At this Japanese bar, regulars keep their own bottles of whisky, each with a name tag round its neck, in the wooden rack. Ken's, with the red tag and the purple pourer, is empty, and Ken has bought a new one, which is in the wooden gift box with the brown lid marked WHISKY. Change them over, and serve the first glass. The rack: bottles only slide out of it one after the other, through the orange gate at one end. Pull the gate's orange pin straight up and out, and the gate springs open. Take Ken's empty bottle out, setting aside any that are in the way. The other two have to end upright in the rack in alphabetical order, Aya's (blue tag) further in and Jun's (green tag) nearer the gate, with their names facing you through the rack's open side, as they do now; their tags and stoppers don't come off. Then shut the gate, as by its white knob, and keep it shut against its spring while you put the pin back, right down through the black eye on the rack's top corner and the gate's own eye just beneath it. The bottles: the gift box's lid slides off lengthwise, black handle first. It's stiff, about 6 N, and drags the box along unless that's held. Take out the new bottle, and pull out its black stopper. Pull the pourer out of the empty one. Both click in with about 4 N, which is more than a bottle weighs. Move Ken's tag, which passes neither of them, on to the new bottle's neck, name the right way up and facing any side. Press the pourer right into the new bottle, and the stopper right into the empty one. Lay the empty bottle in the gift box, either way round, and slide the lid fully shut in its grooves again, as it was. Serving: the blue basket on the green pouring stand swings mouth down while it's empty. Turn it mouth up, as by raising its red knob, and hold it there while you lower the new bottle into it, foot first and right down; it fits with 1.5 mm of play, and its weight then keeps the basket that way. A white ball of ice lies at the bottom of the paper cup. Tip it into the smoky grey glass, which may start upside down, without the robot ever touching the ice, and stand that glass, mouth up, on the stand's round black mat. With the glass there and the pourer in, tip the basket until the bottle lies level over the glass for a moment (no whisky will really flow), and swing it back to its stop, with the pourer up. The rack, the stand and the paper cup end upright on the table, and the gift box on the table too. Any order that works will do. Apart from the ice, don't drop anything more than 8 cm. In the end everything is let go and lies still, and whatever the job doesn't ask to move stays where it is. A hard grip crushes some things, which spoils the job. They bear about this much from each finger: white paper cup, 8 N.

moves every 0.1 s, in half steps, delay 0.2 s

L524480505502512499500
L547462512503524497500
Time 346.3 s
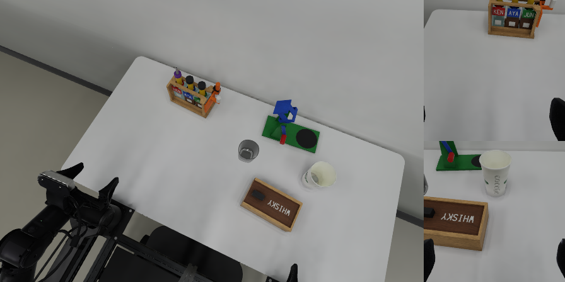C570 R567660221530555578593502463100 L427654283530552580593500464100

L572438520506536493500
L590422526509544490500
L603412531510546487500
L611408534509546485500
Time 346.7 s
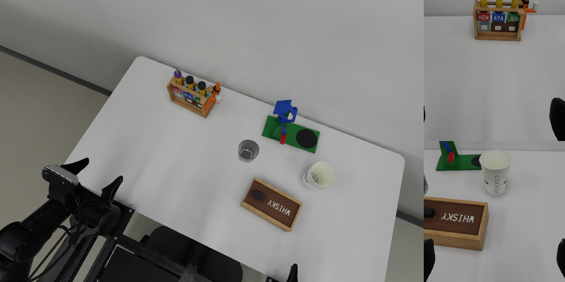C570 R567660221530555578593502463100 L435647285543551574587500450100

L615410537508544483500
L618412539507540482500
L606424536506532484500
L593436533506524484500
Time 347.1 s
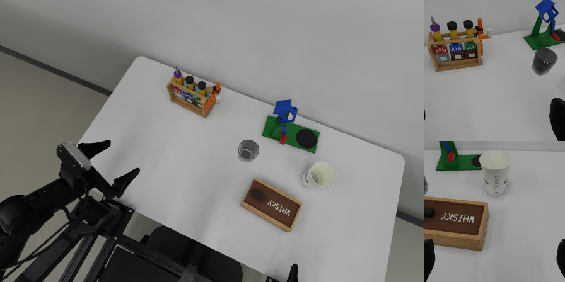C570 R567660221530555578593502463100 L455632292565545561569497428100

L584444531504520485500
L557460525504510489500
L557464525504510489500
L568464525501512488500
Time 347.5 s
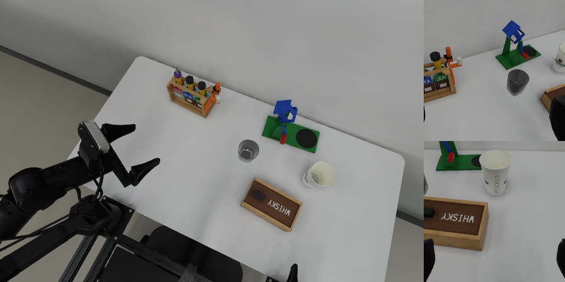C570 R567660221530555578593502463100 L467626296573541554561495421100

L579460530502512486500
L558468522501510488500
L560474522501508488500
L570476524502508490500
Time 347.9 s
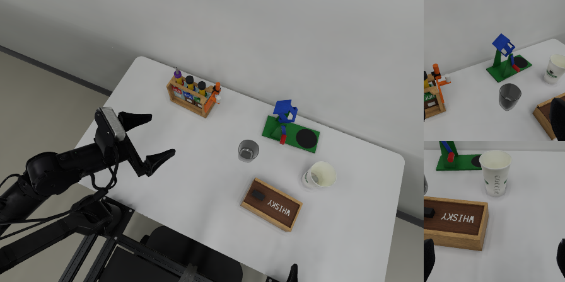C570 R567660221530555578593502463100 L478621300579537549555493417100

L583474529501508488500
L563480523500506489500
L563484523500506491500
L575492521499506492500
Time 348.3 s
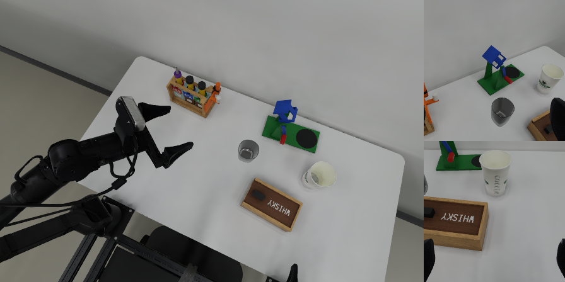C570 R567660221530555578593502463100 L488620304582536546551491415100

L585488524500506489500
L563488518500504491500
L565496517500502491500
L573496516500504491500
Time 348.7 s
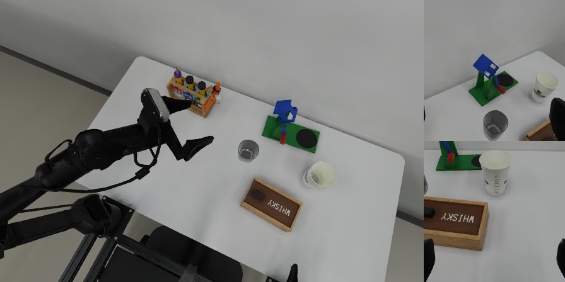C570 R567660221530555578593502463100 L500620307584534542548489413100

L587500518500504491500
L563500514501502493500
L564504511501502493500
L570508510501502493500
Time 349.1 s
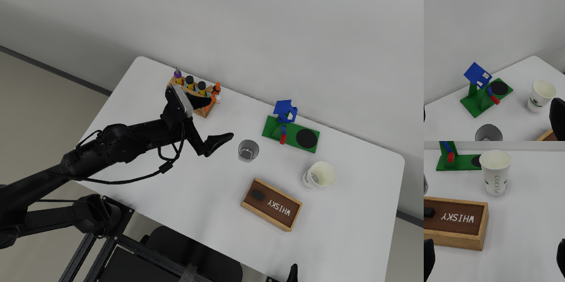C570 R567660221530555578593502463100 L512622310586533540545488412100

L584512511499502494500
L562508507499500494500
L561512504499500494500
L566516501501500493500
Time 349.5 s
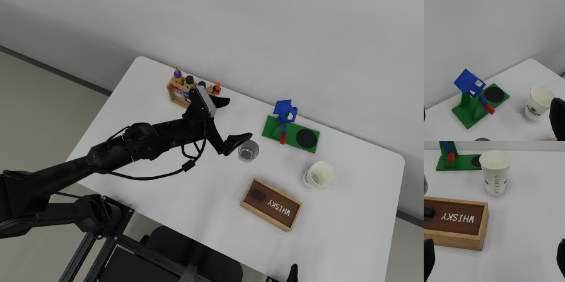C570 R567660221530555578593502463100 L522626311587532538544488411100

L580520502501502493500
L560514502
L558518498
L565522493501500493500
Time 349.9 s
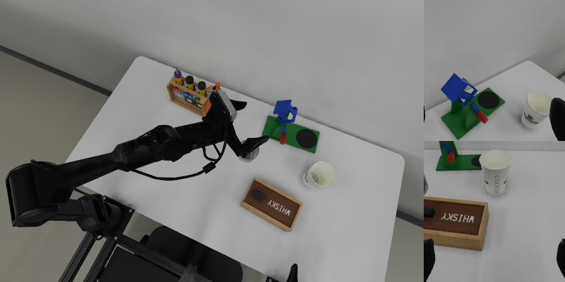C570 R567660221530555578593502463100 L533630311588531537542487410100

L577528490501502493500
L556520493
L553522492
L558526487501500493500
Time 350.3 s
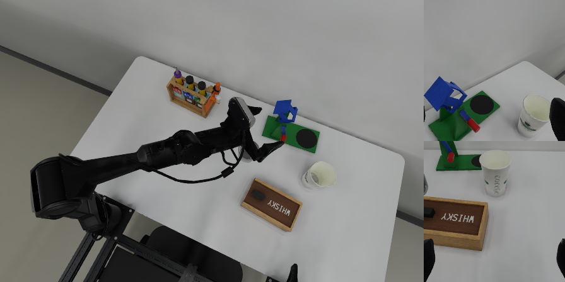C570 R567660221530555578593502463100 L543636309588531535541488409100

L569534483502500495500
L551524486
L550528484502500495500
L554532483502500495500
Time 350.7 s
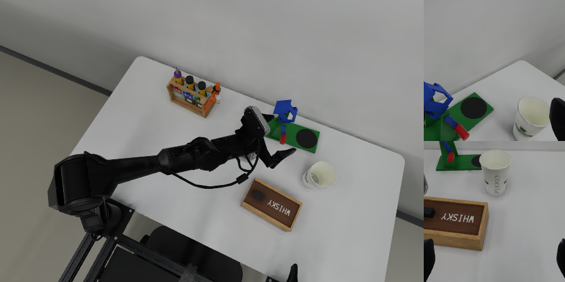C570 R567660221530555578593502463100 L552643306589530534539488409100

L562540477501500493500
L547530482
L544532481
L547534477504498494500
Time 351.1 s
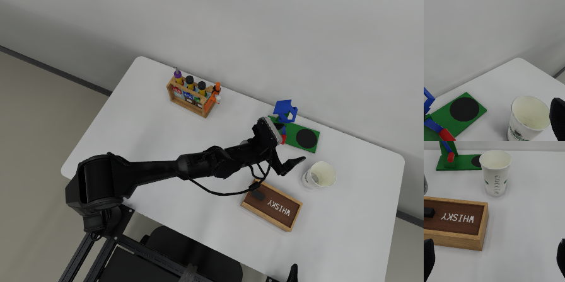C570 R567660221530555578593502463100 L560651303589530534539488408100

L553544472505498496500
L539532478
L536538477
L538542477503498497500
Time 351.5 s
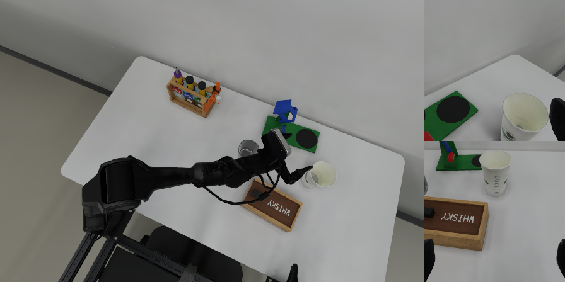C570 R567660221530555578593502463100 L568660298589529534538490408100

L544552472505498496500
L531538477
L527540477504496498500
L528546474504494498500
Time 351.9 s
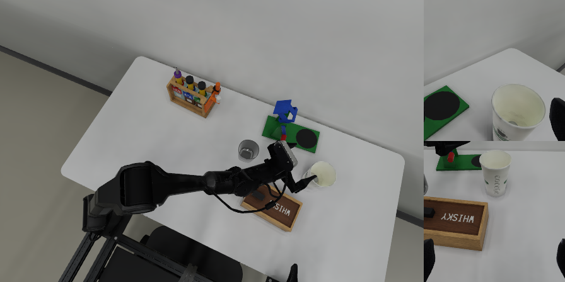C570 R567660221530555578593502463100 L573668294589529534538492408100

L533556470506494499500
L524544476
L518544477504496500500
L515540480504496500500
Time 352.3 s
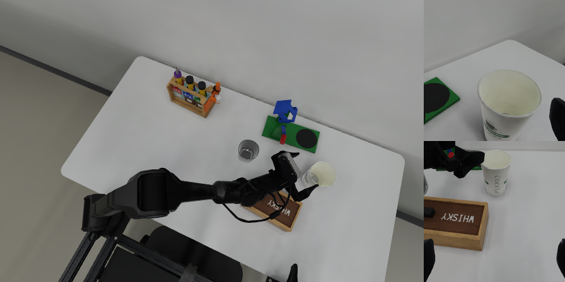C570 R567660221530555578593502463100 L578679289588530536539495408100

L515538480504494498500
L513536481504494500500
L511528484504496498500
L509518490504496498500
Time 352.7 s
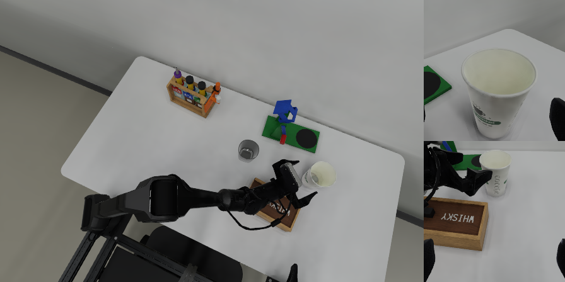C570 R567660221530555578593502463100 L580687286587531538540498408100

L506514493
L506510493
L504508494504496498500
L504508494
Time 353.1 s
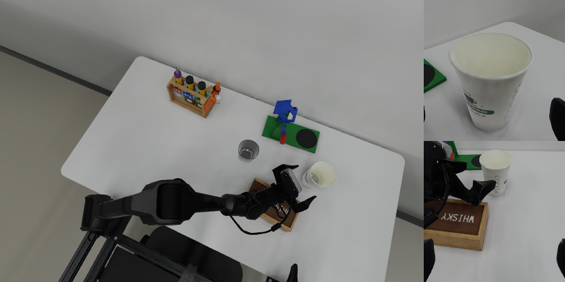C570 R567660221530555578593502463100 L580691284587531539541499409100

L504508494
L504508494
L503502497
L503498497
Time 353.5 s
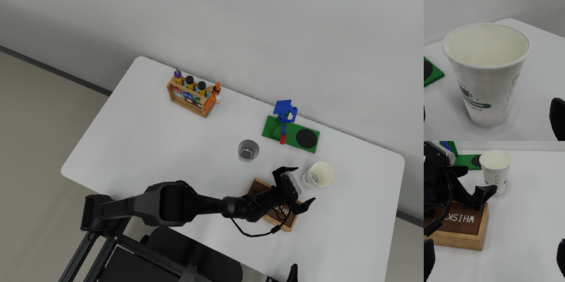C570 R567660221530555578593502463100 L581693283586531539541501409100

L502492499
L502492499
L502492499
L502492499
L502494499
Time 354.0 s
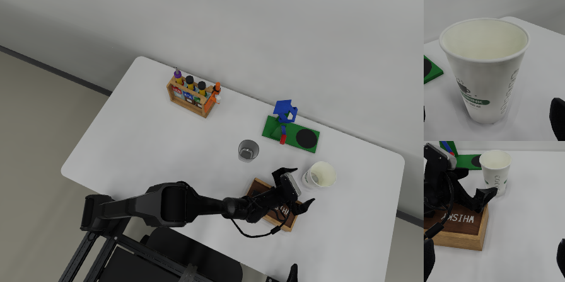C570 R567660221530555578593502463100 L581694283586531540541501409100

L502496499
hold
hold
hold
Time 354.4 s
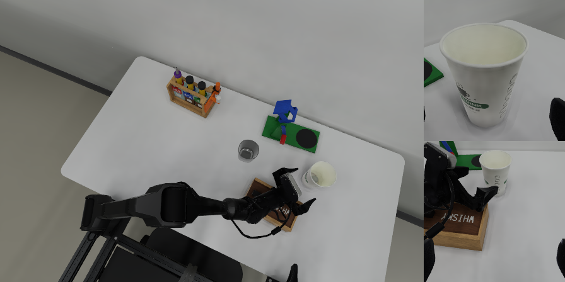C570 R567660221530555578593502463100 L581693283587530540542500409100

hold
L516504512501498502500
L531506526
L542512531
L543518533
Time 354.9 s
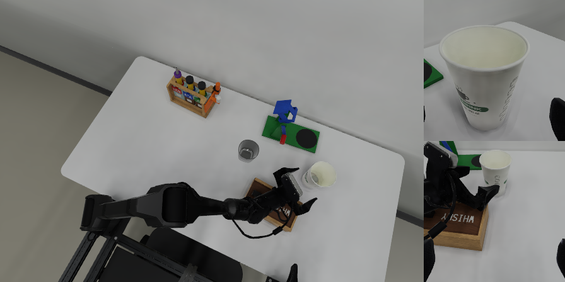C570 R567660221530555578593502463100 L585692284587528541543501410100

L527518527
L523518523
L522518519
L524516514
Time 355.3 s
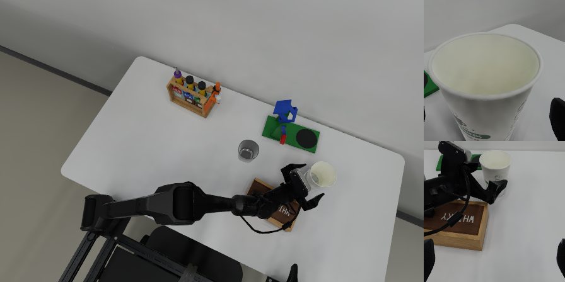C570 R567660221530555578593502463100 L589694288586529542544501410100

L516516511
L514514511
L512512512
L514510511
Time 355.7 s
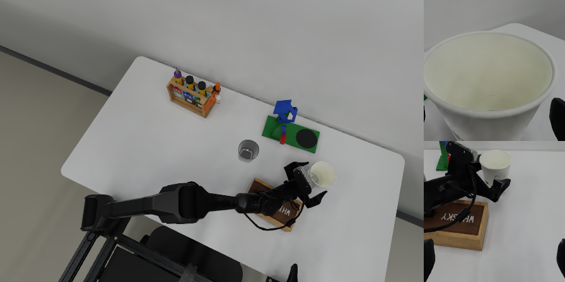C570 R567660221530555578593502463100 L593696290586529542544501410100

L514512511
L514512511
L509510509
L505506506
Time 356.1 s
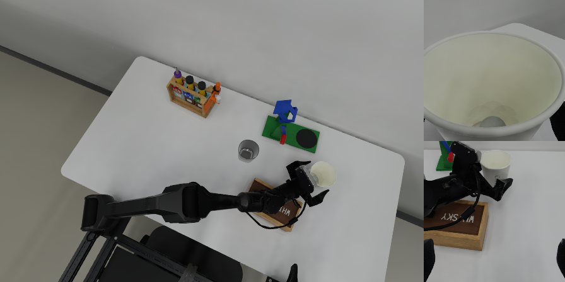C570 R567660221530555578593502463100 L595698291586529542544501410100

L502504504
hold
L501502502498502501481
L501502502498502501481
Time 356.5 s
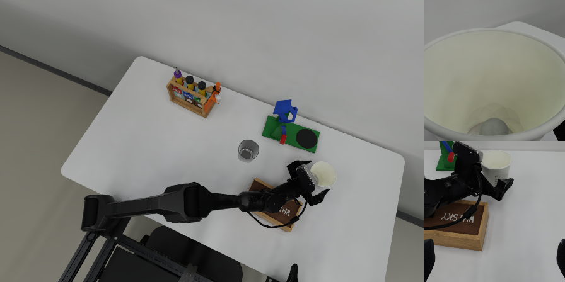C570 R567660221530555578593502463100 L595698291586529542544501410095

L501502502498502501490
L499500503
hold
hold
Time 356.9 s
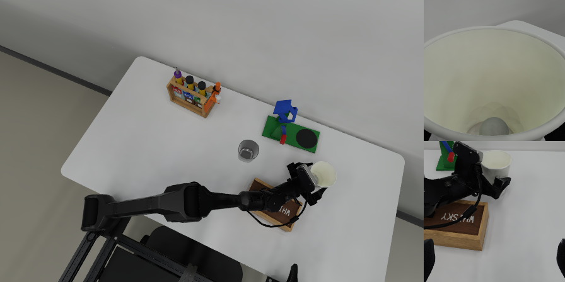C570 R567660221530555578593502463100 L596699292586530542543500410081

hold
hold
hold
L500498500502500499491
L502496499502500499491
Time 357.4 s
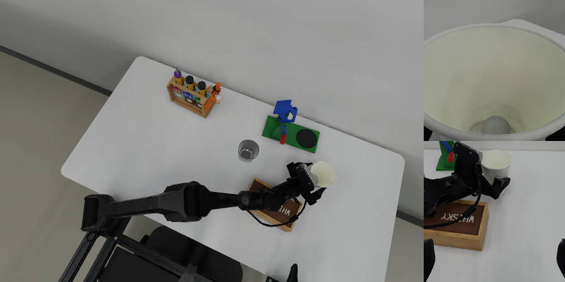C570 R567660221530555578593502463100 L595699292586531541543500410081

L502496499500500500495
L500496500
hold
L500496500
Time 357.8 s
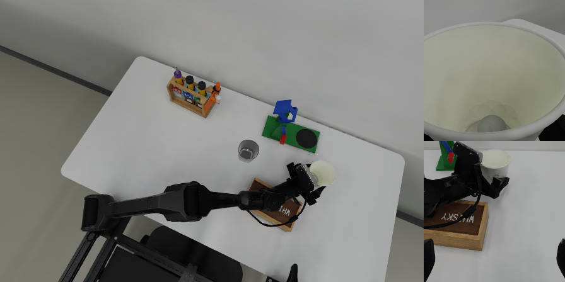C570 R567660221530555578593502463100 L595699292586530541543501410073

hold
hold
hold
hold
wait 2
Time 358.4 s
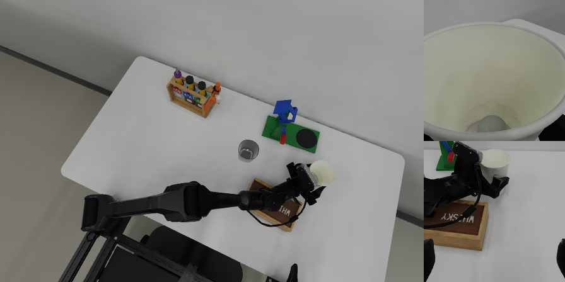C570 R567660221530555578593502463100 L595699292586530541543501410073

L502500499500500500507
L500502500500500500507
L500500500502500499505
hold
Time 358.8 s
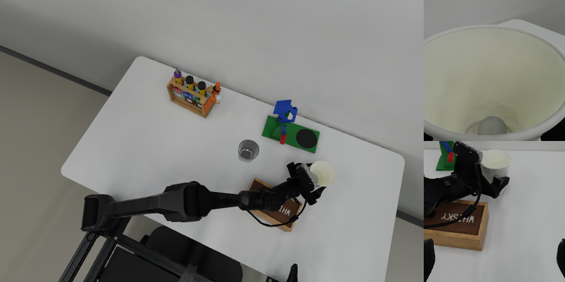C570 R567660221530555578593502463100 L595699292586531541543501410079

hold
hold
L500502500500500500491
L500502500500500500491
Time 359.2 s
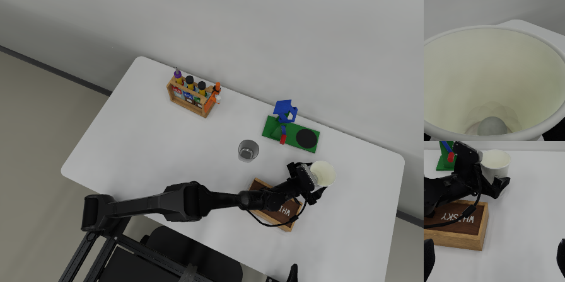C570 R567660221530555578593502463100 L595699292586530541543501410080

L500502500500500500495
hold
hold
hold
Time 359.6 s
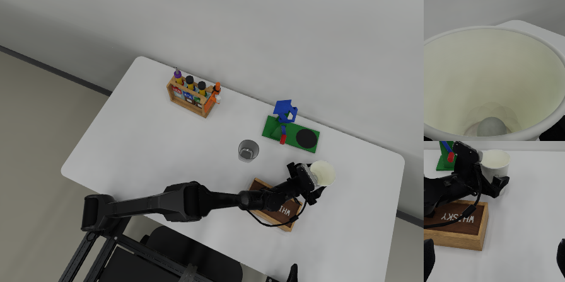C570 R567660221530555578593502463100 L595699292586530541543501410073

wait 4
L497476503502500499500
L495450509506500499500
L485428520518502496500
L476412530531506491500
L470412526536514486500
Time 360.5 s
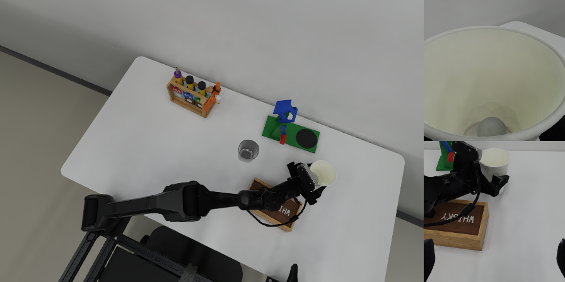C570 R567660221530555578593502463100 L595694292586529541542504409073

L467418519537520486500
L462424513536526486500
L458428508535528489500
L450432520535528491500
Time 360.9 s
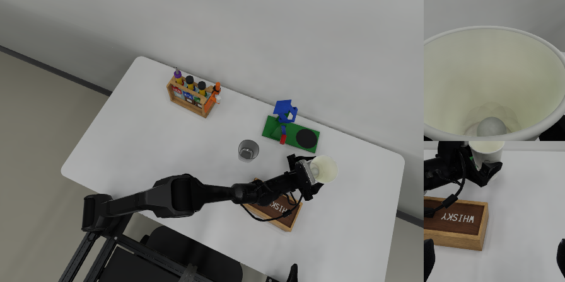C570 R567660221530555578593502463100 L590683294592517536532520407073

L444434531538526492500
L441440544539520494500
L438444554537514495500
L448452550531510495500
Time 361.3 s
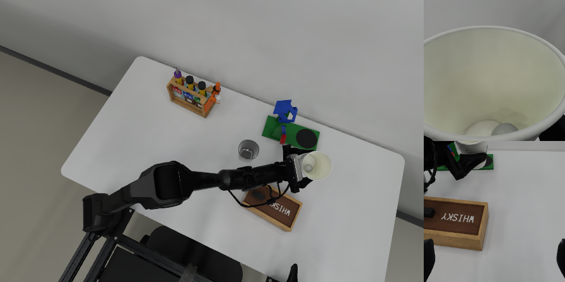C570 R567660221530555578593502463100 L580673299597509522517541410073

L444456547531510495500
L437458545531510497500
L442464537528510499500
L436468533529510500500
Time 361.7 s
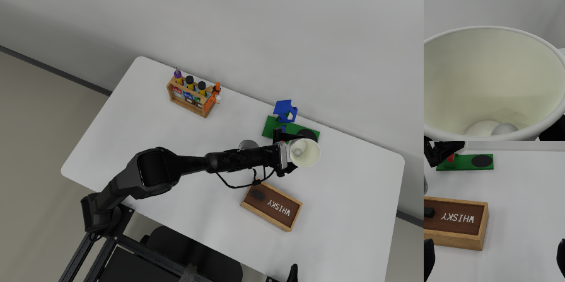C570 R567660221530555578593502463100 L572668307598506518512554417073

L427470532529512500500
L433474526527512501500
L428482521528516503500
L421490520528520505500
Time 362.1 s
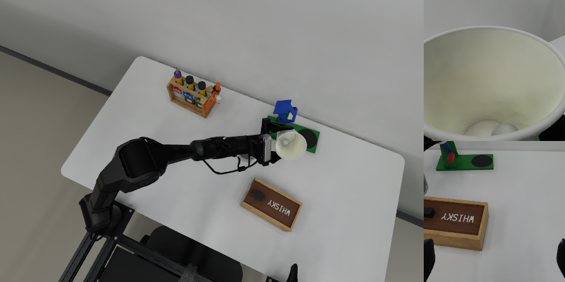C570 R567660221530555578593502463100 L561664312599506512505567426073

L439494512521518504500
L447512515517522510500
L451530524515528515500
L465548531513528520500
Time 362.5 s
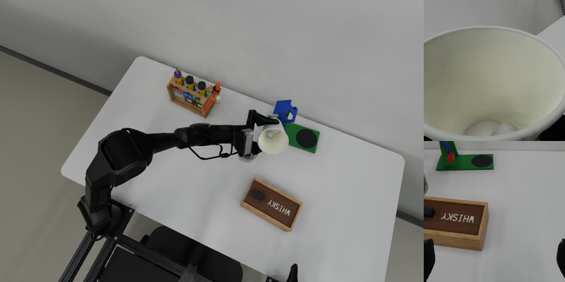C570 R567660221530555578593502463100 L550664316600509503495577436073

L477562543510526522500
L488566542503520523500
L494568540501516522500
L497562537500512520500
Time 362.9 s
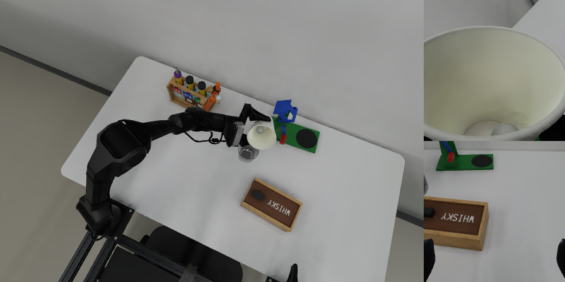C570 R567660221530555578593502463100 L545674323597523488474579445073

L496554535498508516500
L495544528497506512500
L495534524498504510500
L496528521497502508500
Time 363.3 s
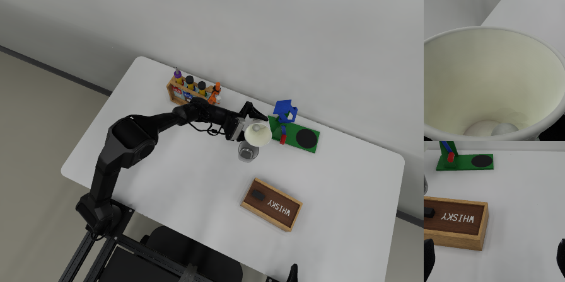C570 R567660221530555578593502463100 L545683328593533483464577448073

L497522517496502506500
L496520515
L495516513497500503500
L497516512
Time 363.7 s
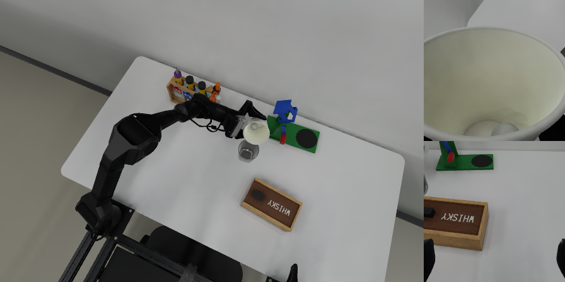C570 R567660221530555578593502463100 L544687330591536482460576448073

L497516512497500503500
L498516514497500503500
L498512510
L499506507
